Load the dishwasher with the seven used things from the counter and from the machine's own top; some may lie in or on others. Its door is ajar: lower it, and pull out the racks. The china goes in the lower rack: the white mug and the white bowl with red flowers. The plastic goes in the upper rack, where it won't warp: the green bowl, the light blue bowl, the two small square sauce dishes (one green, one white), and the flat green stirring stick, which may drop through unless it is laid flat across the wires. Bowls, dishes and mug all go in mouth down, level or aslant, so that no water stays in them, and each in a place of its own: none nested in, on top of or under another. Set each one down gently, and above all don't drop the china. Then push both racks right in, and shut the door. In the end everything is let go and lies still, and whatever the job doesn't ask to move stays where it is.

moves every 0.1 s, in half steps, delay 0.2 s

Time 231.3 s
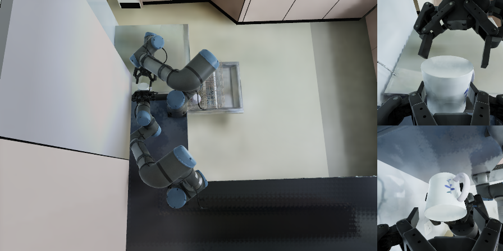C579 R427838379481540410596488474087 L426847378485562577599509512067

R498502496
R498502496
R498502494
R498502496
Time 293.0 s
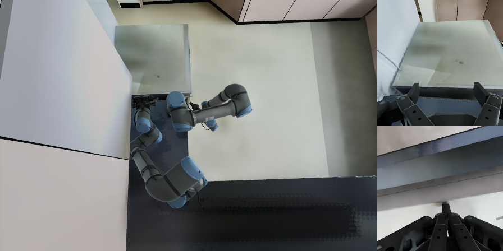C579 R503975397433507574512403520000 L429838366485562577599509512087

R490500497
R490500497
R492500497
R492500497
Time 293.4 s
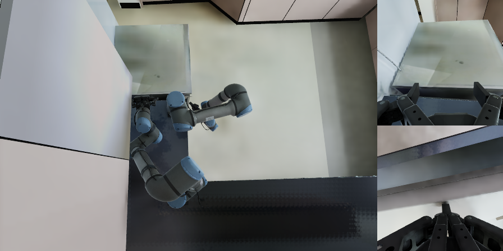C579 R503975397433507574512403520000 L429838366485562577599509512087

R494500498
R494500498
R494500498
R494500498
R494500498
R494500498
R494500498
R494500498
R494500498
R494500498
R502500498
R512502499
R522502498
R528502500
R526500500
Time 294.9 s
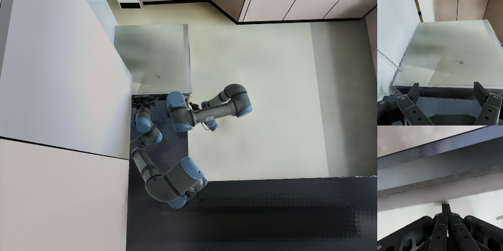C579 R503976397432506573512403520000 L429838366485562577599509512087

R522500502500500498535
R520500501500500498535
R518500501500500500533
R518500501500500500521
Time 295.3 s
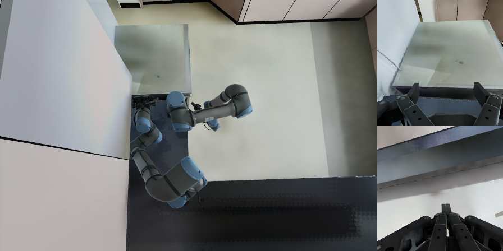C579 R508976397432507573512403520007 L429838366485562577599509512087

R516502501500500500509
R514502501
R512502499
R512500499
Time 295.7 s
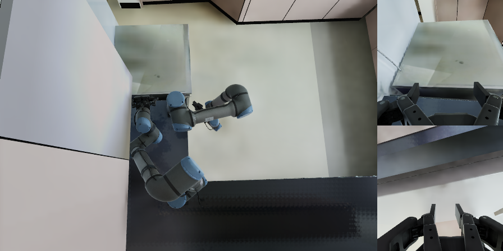C579 R510976397432507573512403520035 L429838366485562577599509512087

R508500501
R508500501500500500540
R506500500500500500540
R508500501500500500540
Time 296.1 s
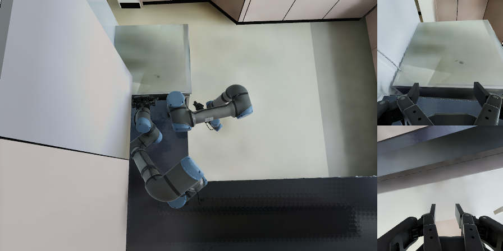C579 R512976397432507573512403520035 L429838366485562577599509512087

R508500501500500498539
R508500501500500498527
R508500501500500498515
R506500500
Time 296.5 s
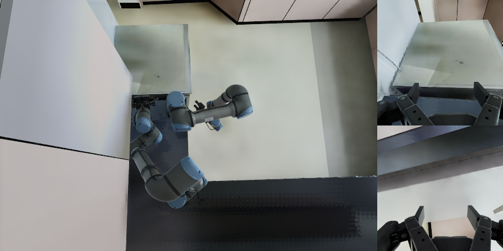C579 R513976397433507574512403520078 L429838366485562577599509512087

R508502501
R508502501
R508500501
R506500500
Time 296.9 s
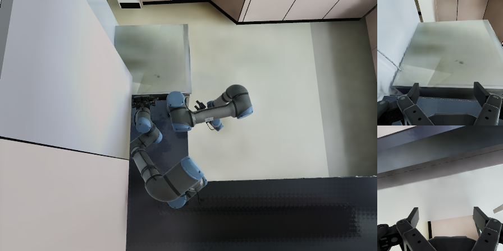C579 R514975397433507574512403520087 L429838366485562577599509512087

R506500500
R506502498
R506500498
R506500500
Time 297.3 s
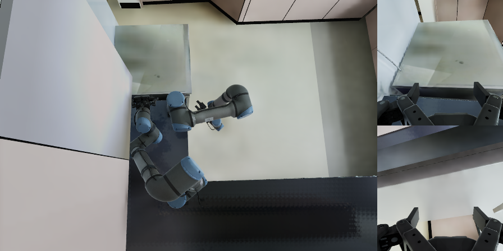C579 R515976397433507574512403520087 L429838366485562577599509512087

hold
hold
hold
hold
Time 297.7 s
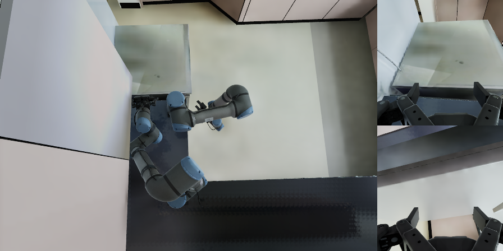C579 R516975397433507574512403520087 L429838366485562577599509512087

hold
hold
hold
hold
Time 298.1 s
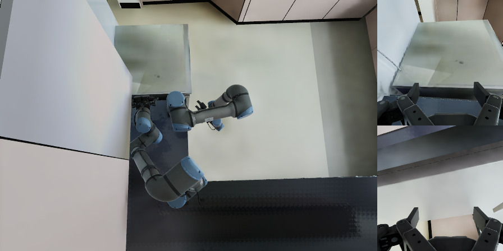C579 R516976397433507574512403520087 L429838366485562577599509512087

hold
hold
hold
hold
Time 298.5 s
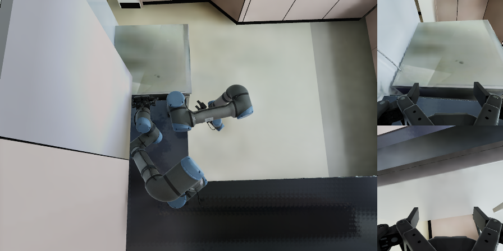C579 R516976397433507574512403520087 L429838366485562577599509512087

hold
hold
hold
hold
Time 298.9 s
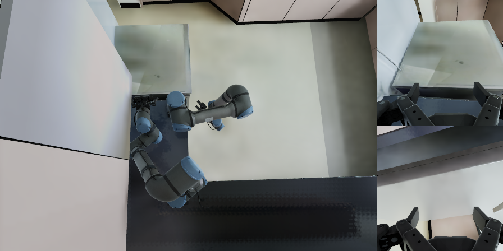C579 R516976397433507574512403520087 L429838366485562577599509512087

done
